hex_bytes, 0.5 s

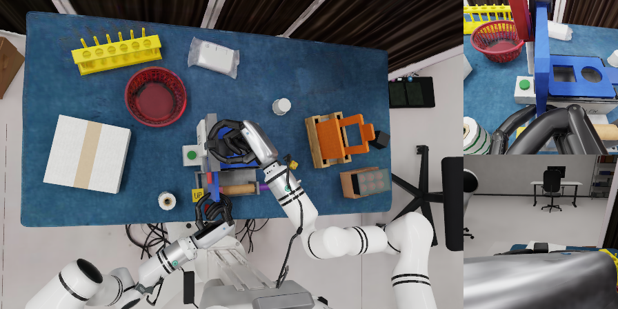R 125 655 63, -98 17 -9, -9 -1 100, 18, tips -9 99 114, -28 115 144, -26 72 85, -38 80 64, -56 81 57. L 156 797 -47, -2 57 82, 99 -7 8, 8, tips 19 99 104, 47 114 133, 41 79 83, 54 82 67, 68 86 54. Camera 949, 25 97 6, 97 -25 0

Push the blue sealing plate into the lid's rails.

800800800800800800FFF80080080080080080080080080080080080080080080093C7FD9CC806809802FFF800800800800800800800800800800800800800800800
